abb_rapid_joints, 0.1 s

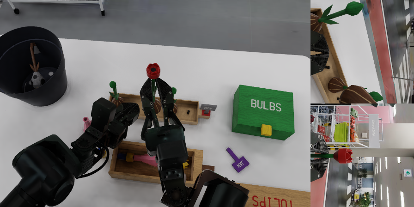R joints -19 -35 62 -127 -25 7 -54, 463 9 293, 96 26 7, 26 -97 0, 8. L joints -2 27 -28 -115 29 37 12, 498 73 68, 79 -36 -50, -42 -91 0, 0. Camera 151 -25 831, 43 4 -90, 10 -100 0
T_ROB_R: MoveAbsJ [-18.5,-34.8,61.7,-126.9,-25.1,7.1,-53.7], vmax, fine, tool0;
T_ROB_R: g_MoveTo 8.2;
T_ROB_L: MoveAbsJ [-2.3,27.2,-27.6,-114.6,28.6,37.3,12.4], vmax, fine, tool0;
T_ROB_L: g_MoveTo 0.0;

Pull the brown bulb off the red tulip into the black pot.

T_ROB_R: MoveAbsJ [-18.5,-34.9,61.8,-127.0,-25.2,7.4,-53.7], vmax, fine, tool0;
T_ROB_R: g_MoveTo 3.6;
T_ROB_L: MoveAbsJ [10.1,34.7,-25.8,-122.7,25.8,21.3,8.8], vmax, fine, tool0;
T_ROB_L: g_MoveTo 40.8;
